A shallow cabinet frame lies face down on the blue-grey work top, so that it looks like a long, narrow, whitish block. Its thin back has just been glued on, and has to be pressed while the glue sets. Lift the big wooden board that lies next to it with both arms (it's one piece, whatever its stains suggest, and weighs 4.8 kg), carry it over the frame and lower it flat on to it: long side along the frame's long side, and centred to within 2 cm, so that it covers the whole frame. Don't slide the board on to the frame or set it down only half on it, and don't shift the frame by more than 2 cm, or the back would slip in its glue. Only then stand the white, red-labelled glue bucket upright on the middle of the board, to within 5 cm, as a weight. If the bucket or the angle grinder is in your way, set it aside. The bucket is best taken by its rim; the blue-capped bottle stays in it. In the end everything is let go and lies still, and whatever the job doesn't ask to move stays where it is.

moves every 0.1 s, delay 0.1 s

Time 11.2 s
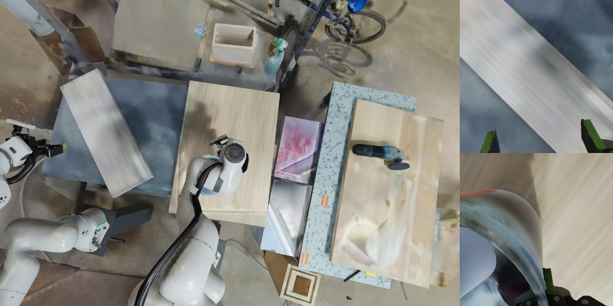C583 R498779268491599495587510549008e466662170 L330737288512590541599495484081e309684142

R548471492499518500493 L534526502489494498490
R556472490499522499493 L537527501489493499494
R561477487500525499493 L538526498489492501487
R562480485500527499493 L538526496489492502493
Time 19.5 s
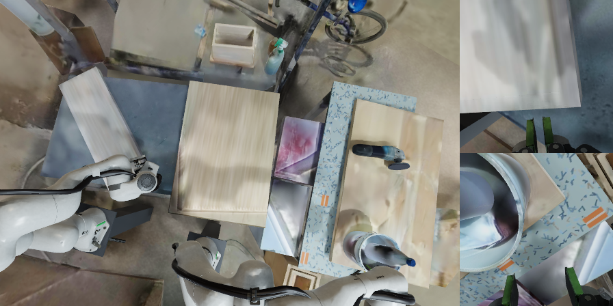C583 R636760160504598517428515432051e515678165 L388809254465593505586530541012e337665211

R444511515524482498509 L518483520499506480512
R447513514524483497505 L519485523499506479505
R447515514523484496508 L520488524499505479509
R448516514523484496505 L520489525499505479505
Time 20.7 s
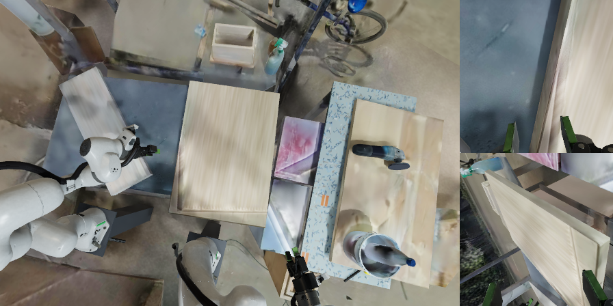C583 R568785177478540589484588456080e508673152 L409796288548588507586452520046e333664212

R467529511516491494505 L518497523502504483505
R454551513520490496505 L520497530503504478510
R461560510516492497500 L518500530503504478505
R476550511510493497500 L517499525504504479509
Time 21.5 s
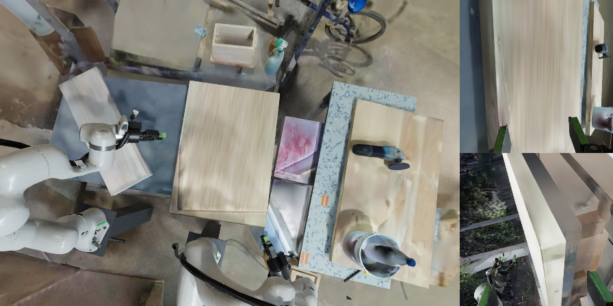C583 R543820185462515591496598482087e534698148 L420794307586550506550413503064e333672235

R503518502 L507500512504502485500
R503510501 L504499507503501490505
R503504500 L504499504502501493500
R503500500 L504499501501501496500
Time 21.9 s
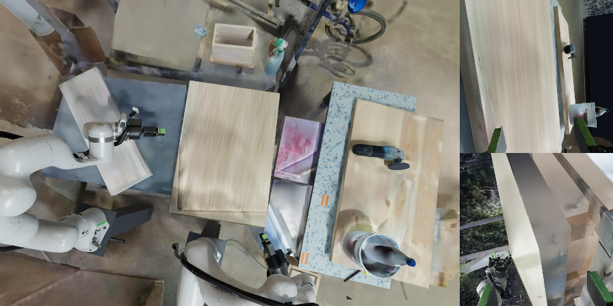C583 R543826186461515591497598482087e537703148 L422794312594533506533406497071e331677244

R502500500 L503500501
L503500500
L503499499
L503499499
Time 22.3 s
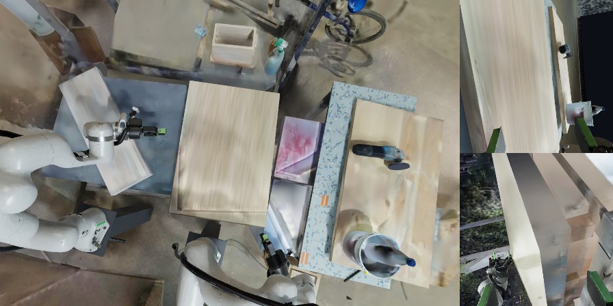C583 R544826186462515591497598483087e537703147 L422794312595530505531405496072e331678245

L502500499
hold
hold
hold
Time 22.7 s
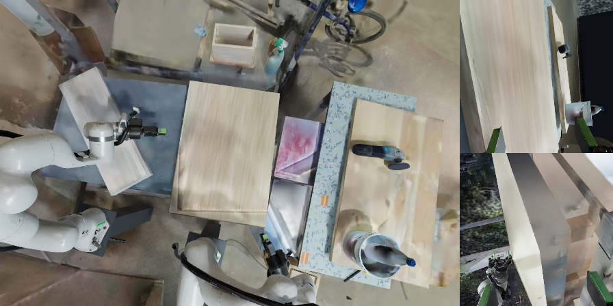C583 R544826186462515591497598483087e537703148 L423794312595530505530405496072e331678245

hold
R498497504
R495494508
R489493520
R486495528
R484500533499500500473
R486503531499500500473
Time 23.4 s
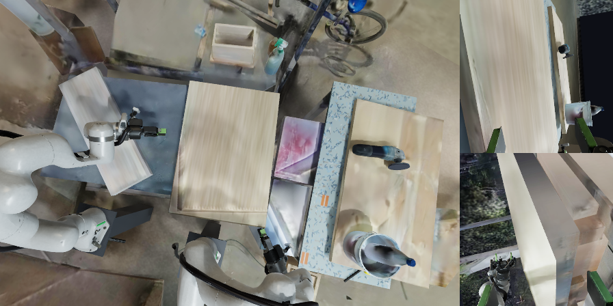C583 R539824195462515591497598483085e535700150 L423794312595530505530405496072e331678245

R490503522500500500477
R493502515500500500486
R498499506500500500460
R499496502500500500460
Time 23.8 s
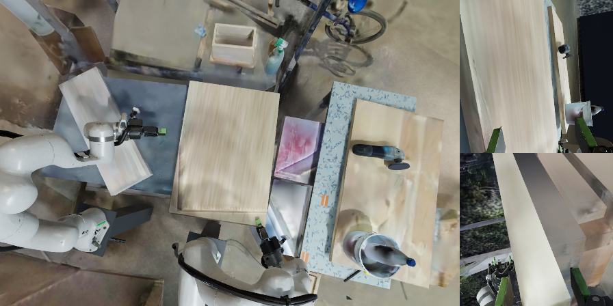C583 R536825203462515591497598483059e535699154 L423794312595530505530405496072e331678245

R500495500500500500460
R499497500500500500460
R498496501501500500462
R499495501501500500464
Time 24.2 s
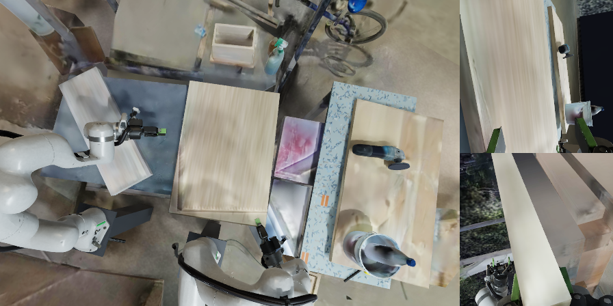C583 R536825203462516591498598482037e535698154 L423794312595530505530405496072e331678245

R498495501501500500464
R498495501501500500464
R498496501
R498496501
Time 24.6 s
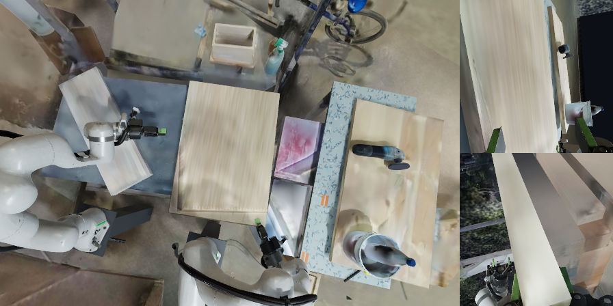C583 R536825203462516591498598482037e535698154 L423794312595530505530405496072e331678245

R499496501
R499496501
R499496501
R499496501
R500497501
R500498502
R500498502
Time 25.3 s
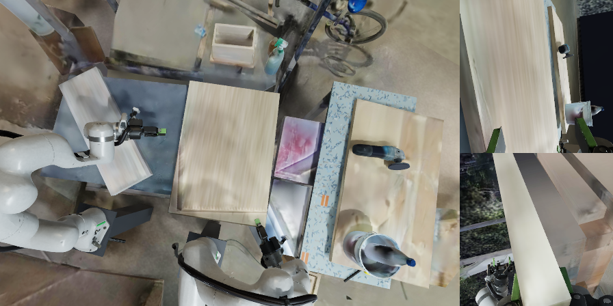C583 R536824203462516591498598482037e534697155 L423794312595530505530405496072e331678245

R500498502
R500498502
R500498502
R500498502
R500498502
R500498502
R500498502
R500498502
R500495502500499501490 L501502500
R500492501 L501504500500500501500
R500484502498500501490 L503509500500500502500
R500479502497500501490 L504511500500500503500
R500472503495500501490 L506516499500500503500
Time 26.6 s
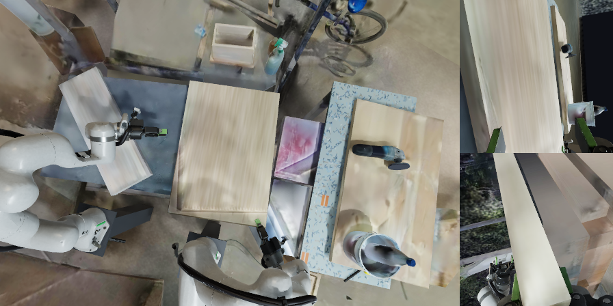C583 R536820203462517591498598481036e531694155 L423796312595532505532405496072e332679246

R501469503494500501490 L507519500500500503500
R501467504494500501490 L508520500501500503500
R501468504494500501490 L508520501501501504500
R501473504495500501490 L506517501500501504500
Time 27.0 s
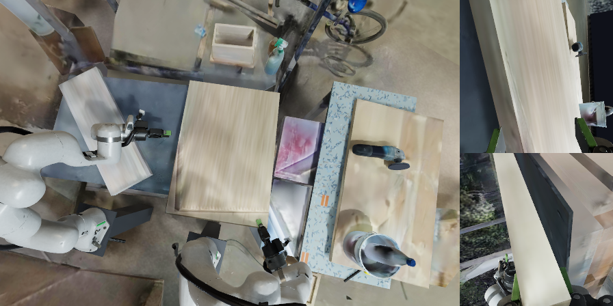C583 R536807204461523589497596474036e520681157 L426804312593536505537407495072e335682250

R502476504495500501490 L505515501
R502483503496500501490 L503511501500500502500
R503487503497500501490 L502508500
R503495501 L502503501
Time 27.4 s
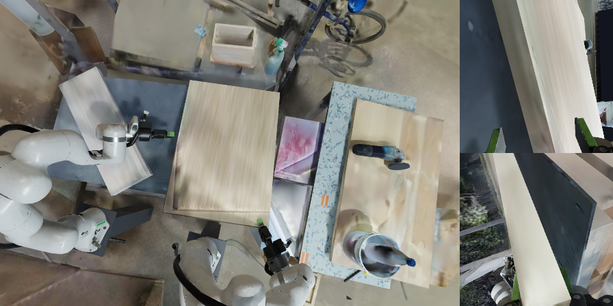C583 R535798205461528588496595469036e509673158 L428810312592540504540408495072e337685253

R503499500
R504500500
R504500500
R504500500
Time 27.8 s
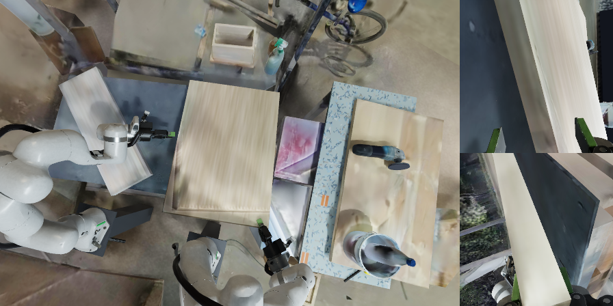C583 R535798206461528588496595468036e508672159 L428810312591540505540409495072e337686253

R504500500
R504500500
R504500500
R503500499
R502500499
R502500499
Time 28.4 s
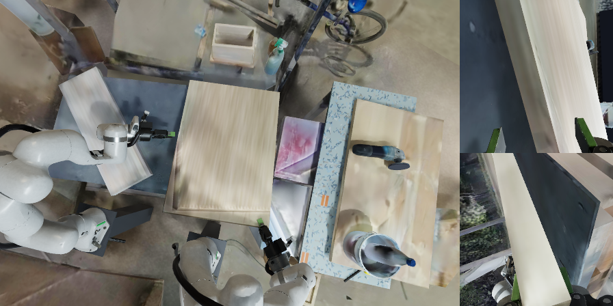C583 R536797206461528587496595468037e508672159 L428810312592540505540409495072e337686253

R502500499
R502500499
R502500499
R502500499
R502500499
R502500499
R502500499
R502500499 L507502499
R502500499 L514505498
R502500499 L528509498
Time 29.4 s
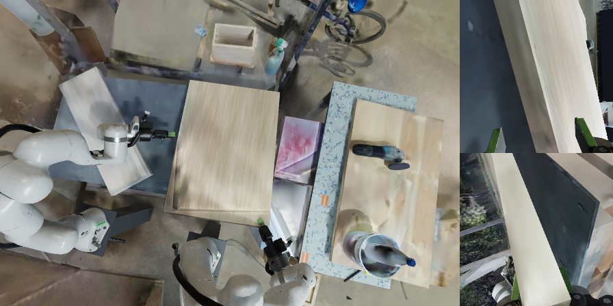C583 R536797206461528587496594467037e508672159 L430810311592540504540409495072e338686253

R501500498 L536512498
R501500498 L532509498500500500492
R501500498 L523505499500500500492
R501500498 L508499502500499500460
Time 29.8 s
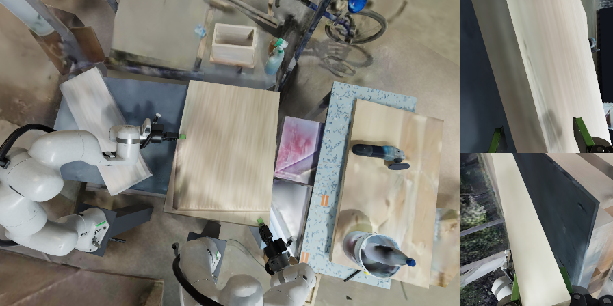C583 R536797206461528587496594467037e508672159 L442814310592540503540409495066e343690255

R501500498 L503496502500499500460
L500494501500500500460
L501491500500500500460
L502491501501500499460
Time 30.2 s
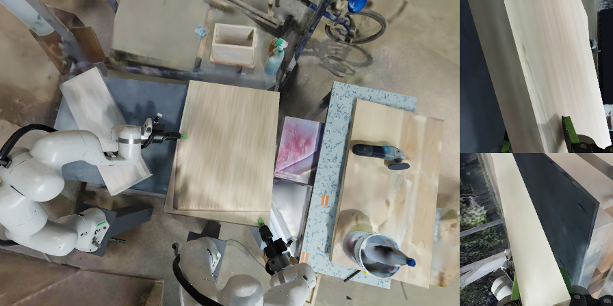C583 R536797206461528588496594467037e508672159 L443814310591541504541409495049e344691255

L502491501501500499460
R498501499 L501492502501500499460
R498501499 L501492502
R498501499 L501492502
R498501499 L501492502
R499501499 L501492502
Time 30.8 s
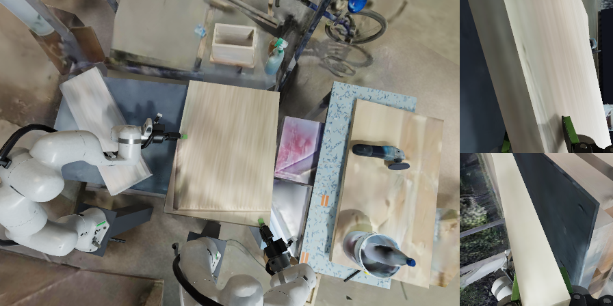C583 R536797206461528588495594468037e508672159 L443814310591541504541409496049e344690255

L502493502
L502495501
L502497501
L502497501
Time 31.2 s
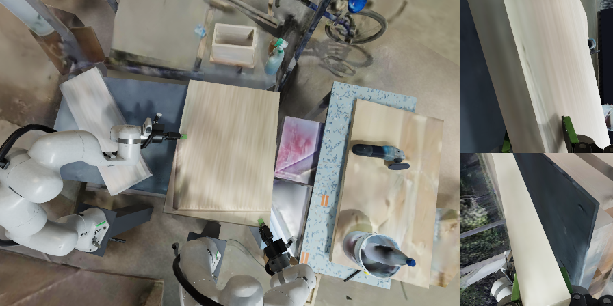C583 R536797206461528588495595468037e508672159 L443812310591540504541409495048e344690254

L502497501
L502497501
L502498501
L502498501
L502499501
L501499501
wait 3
R499505499
R499509498501500501490
R499518497503501502490
R500523496504501502490
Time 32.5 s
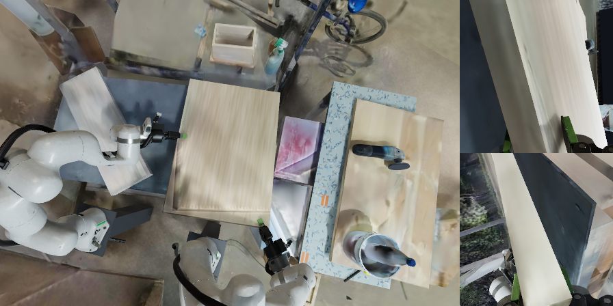C583 R536800205461527588495595468037e511674159 L443812310592540504540409495047e343689254

R500529496506501502490
R500531497506501503490 L501501499500500500460
R499533499507501503490 L501501499500500500460
R499532500507501503490 L501501499500500500460
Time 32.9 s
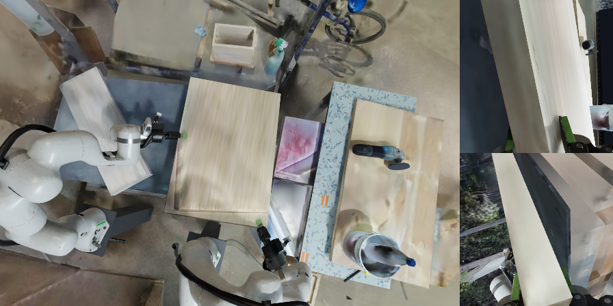C583 R535812203461519590491597475037e524685157 L443812310592540504540409494043e343689254

R499525501505501502490 L501501499499500500460
R500519501504501502490 L501501499499500500460
R500511502503501501490 L501501499499500500460
R500508502 L501499500499500500460
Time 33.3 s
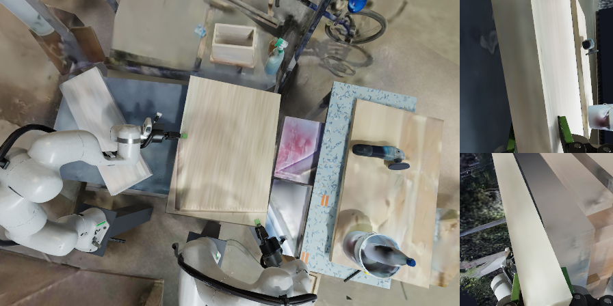C583 R535822203461513591488598481037e534697155 L443812310592540504540408494041e343690255

R499505502 L500500500
R499504503502501501490
R499504503502501501540
R499504503501501500540
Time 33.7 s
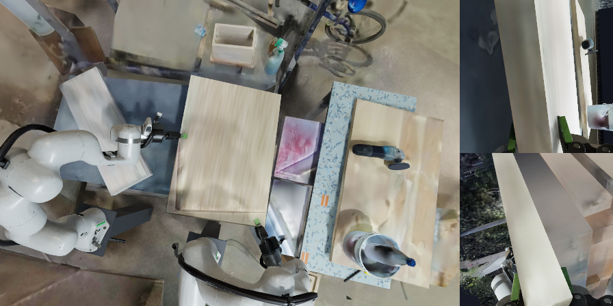C583 R535824202461511591487598483037e536700154 L444812310592540504540408494040e343690255

R502503502501501500540
R505507502499501500540 L499502499
R509509502500500500534 L498503498
R514507501500499498525 L498503498
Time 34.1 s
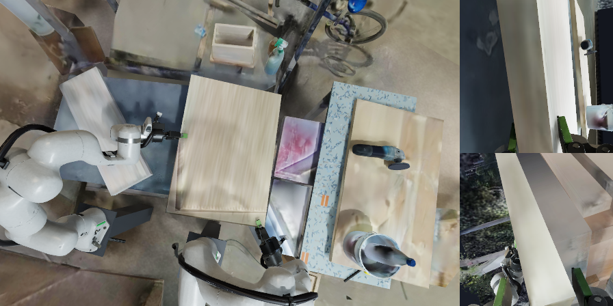C583 R536825202460511591488598484067e537702154 L444811311592539504539408495039e343690255

R526505505500496495517 L498503498
R534505509500494493508 L498503498
R536506532500489491500 L498503498
R531507551501485491500 L498503498
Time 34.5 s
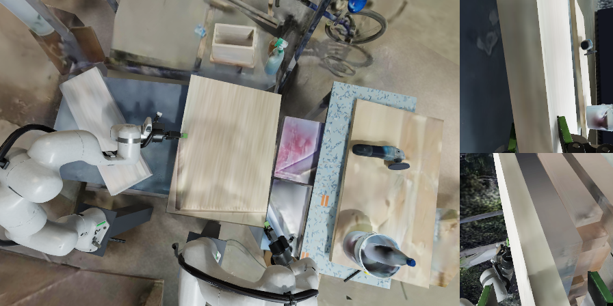C583 R547825203454515588500599483088e538703156 L444811311592539504539408495039e343690255

R519507567501484493500 L499502498
R513507569501486495500 L499501499
R506506567502488497500 L499501499
R505505568502488498500 L499501499
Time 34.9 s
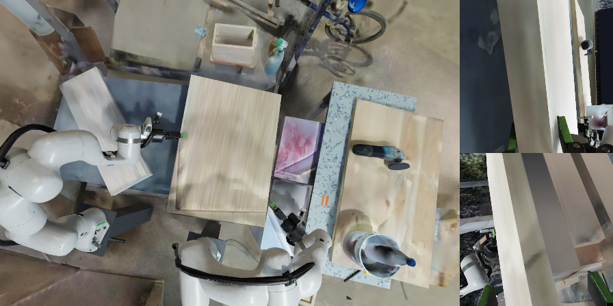C583 R554826228436519575514598487088e540708169 L444811310592539504539408495039e343690255

R501504570502488499500 L499501499
R499504570502488500500 L499501499
R497504567502490501500 L499501499
R496503566502491501500 L499501499
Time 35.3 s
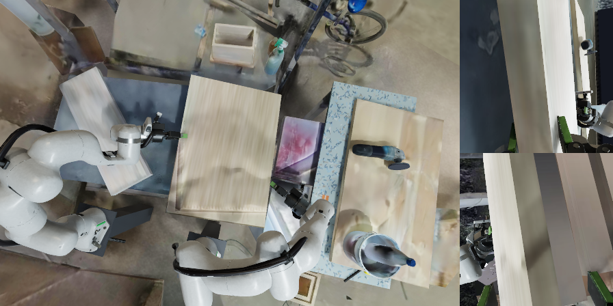C583 R554826255423520561519598493088e541717182 L444811310592539504539408495039e343690255

R494503556501494502500 L499501499
R493502548501496502500 L499501499
R495502532501499502478 L499501499
R495501524501500502478 L499501499
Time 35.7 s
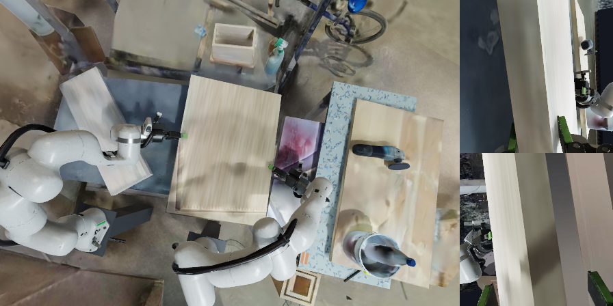C583 R552826275417519552520598496086e541726191 L444811310592539504539408495039e343690255

R496498514501501501460 L499501499
R497495509501502501460 L499501499
R498497505501502502460 L499501499
R498500504500503502460
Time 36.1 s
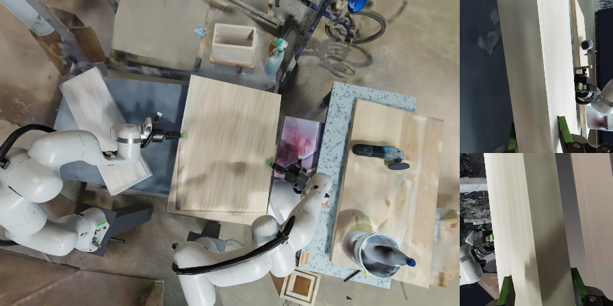C583 R551825278417520551520598496052e540727193 L444812310592539504540408495039e343690255

R497496506502502503460
R496493506502501503460
R496493507502501503460
R496493507502501503460
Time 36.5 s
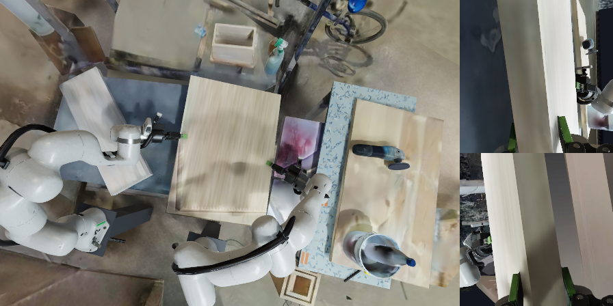C583 R551826278417520552521598495041e540727193 L443812310592540504540408495040e343690255

R496493506502501503490
R496493506502501503490
R496493506502501503490
R497493506
R497494506
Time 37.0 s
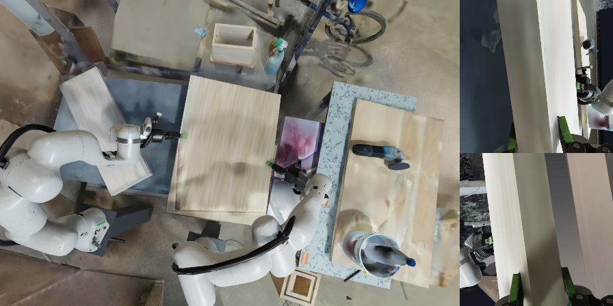C583 R551826278417519553520598495040e540727193 L443812310592540504540409495040e343689254

R497494506
R497494506
R497494506
R497494506
R497494506
R497494506
R497494506
R497494506
R498492505 L501498500
R498490504501501501490 L501497500
R498484504 L500493500500500499490
R498479503501501499490 L500490500500500498490
R497471504 L497486500500499497490
R495468505501500498490 L495485500500499496490
R490467507501499498490 L488484501499499496490
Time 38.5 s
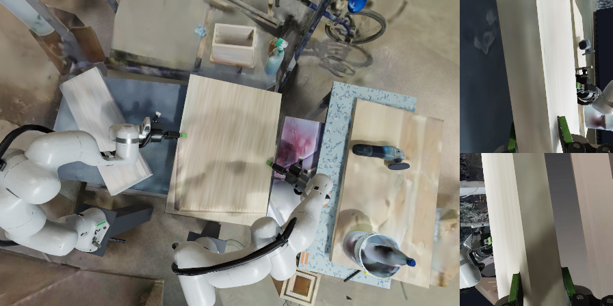C583 R551821278418522553522597495040e539721192 L443809310592538504538408495040e342688253

R486465508501499498490 L484483502499499496490
R477466512501499498490 L474482504499498496490
R471468514501499498490 L468483505500497496490
R463472518501498499490 L460486506500497496490
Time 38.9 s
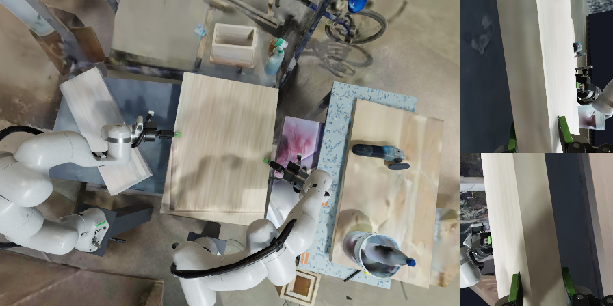C583 R545810281418525551527596495041e534710193 L435803311594534505535406496040e338684251

R460476521501498499490 L457488508500497497490
R459480522501498500490 L455490508499497497490
R459481522502498500490 L455490507499496497490
R459483521502497500490 L456492506499496498490
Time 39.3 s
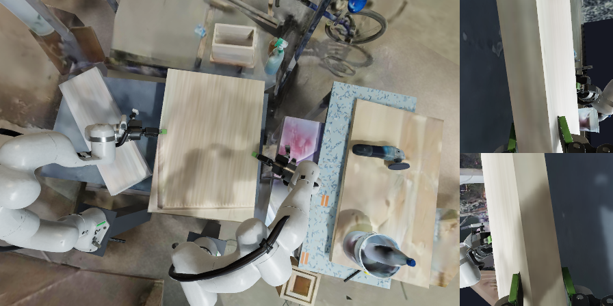C583 R528804288416528547529596496041e527700196 L418800314594532509532405498040e331679248

R459484522502498500490 L456492507500496498490
R458485522501498500490 L456493507500497498490
R458486522501497500490 L455494507500497498490
R458488522501497501490 L455495506500496498490
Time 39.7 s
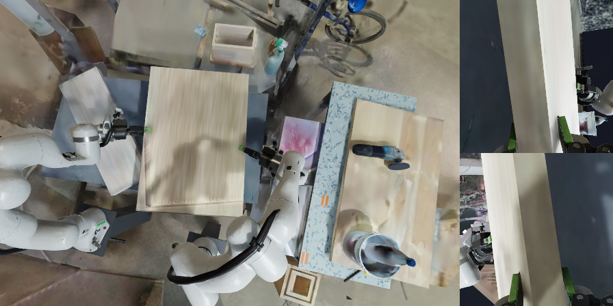C583 R511802295414529543531595497041e521696199 L399799316594531514531405499040e324677245

R458488522502497501490 L456495505500496498490
R458488521502498501490 L456495504500496498490
R458487522501498501490 L456495505499496498490
R458488523501498501490 L456495505499496498490
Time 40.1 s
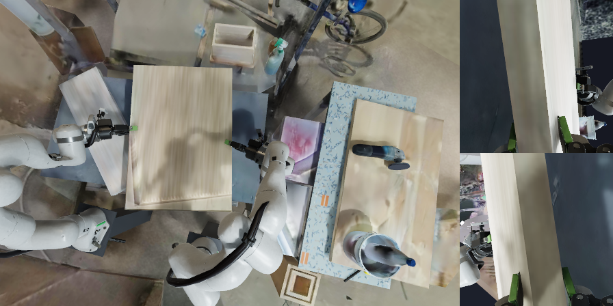C583 R494801303412529538531595499041e516694204 L381798318593530519531405500040e319676244

R458489523501498501490 L456496505499496498490
R457490522502497501490 L456496504500496498490
R457491522501497501490 L456497504500496498490
R457491522501497501490 L456497503500496498490
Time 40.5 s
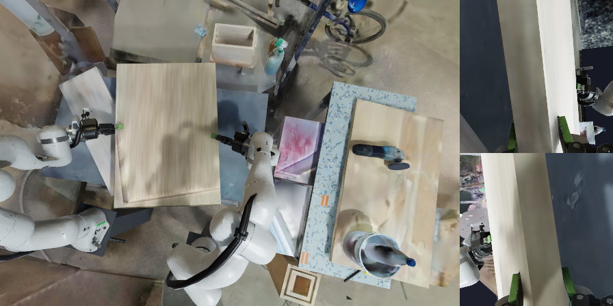C583 R476800310411530534532595500041e511694209 L363798320592530523530405502040e313676243

R457492522501497501490 L457498504500496498490
R457492523501497502490 L457497504500496498490
R457492523501497502490 L457497504500496498490
R456492522501497502490 L457497503500496498490
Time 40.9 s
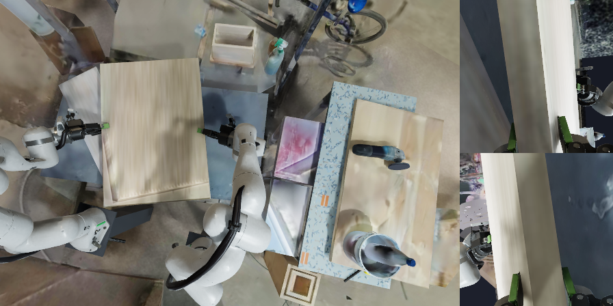C583 R459801317409530529532595502041e506696215 L345799321591530528530405504040e307676243

R456491522501497501490 L457498502500496498490
R456492522501497501490 L457498501500496498490
R456493522501497502490 L457498501500496498490
R456493522501497502490 L457498500500495498490
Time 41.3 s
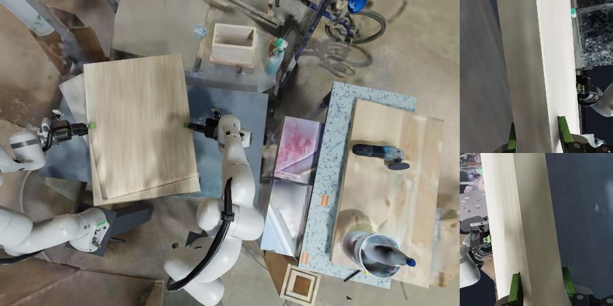C583 R441802324408530524532595504041e501700221 L327800321589530533530405505040e301678244

R456493522501496502490 L458499499500495498490
R455492522501496501490 L458499498500495498490
R455492521501496501490 L458499498500496498490
R455493520501496502490 L458499497500496498490
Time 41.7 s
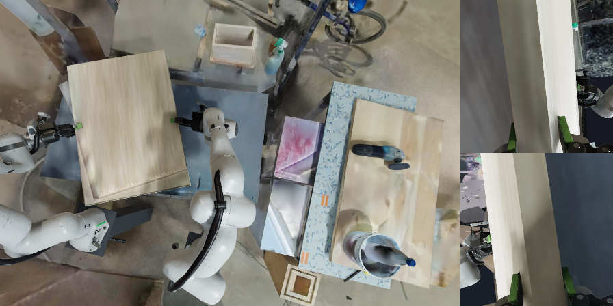C583 R423803330406530518532595506041e494706228 L310801321587530539529405507040e295680244

R455494520501496502490 L459500495500495498490
R454495520501496502490 L459501493500495498490
R454495519501496502490 L459501492500495498490
R455495518501496501490 L461501492500495498490
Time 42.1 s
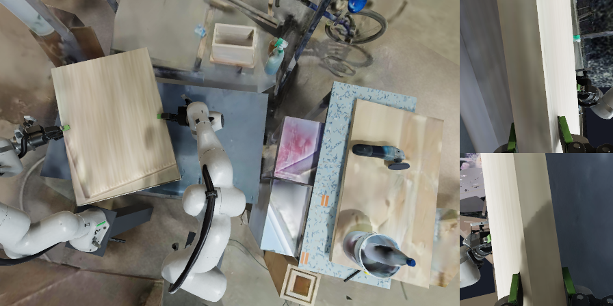C583 R406805336405530512531595508041e486713234 L293803319584530545529405509040e289684245

R458495518501495502490 L464501491500495498490
R463496516501495502490 L470503489500495498490
R466497514501496502490 L473503488501495498490
R471498511501496502490 L478504487501495498490
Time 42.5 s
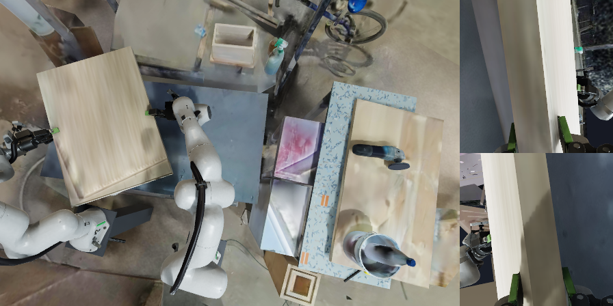C583 R390807340405530505530595510041e477723239 L279805316581530550528405512040e283687245

R474497510501496501490 L482504487501495498490
R481498509500497502490 L488504488501496498490
R486499508500497502490 L493505489501497498490
R492498506 L498503491501498498490
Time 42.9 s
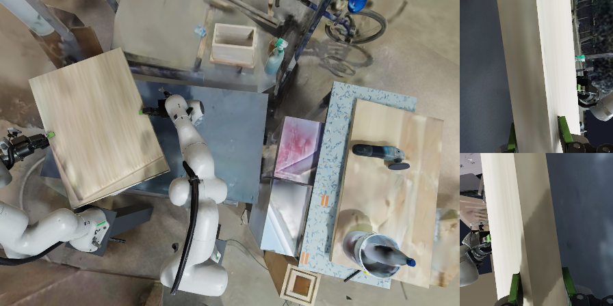C583 R381811342405530500530595512041e471731242 L272809311578530555528405513040e279689244

R494495506 L500501493501498498490
R495490506 L501497496
R496488506 L500495497
R496488506 L500495497
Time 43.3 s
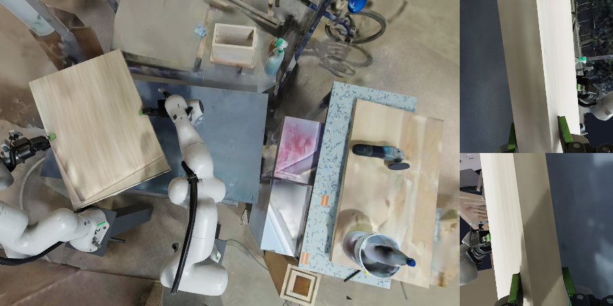C583 R381813342405530498530595512041e470735242 L272811310577530556527405513040e278690244

R496489506 L500495497
R496489506 L500495497
R496490505 L500495497
R496492503 L501496497
R497492503 L501497498
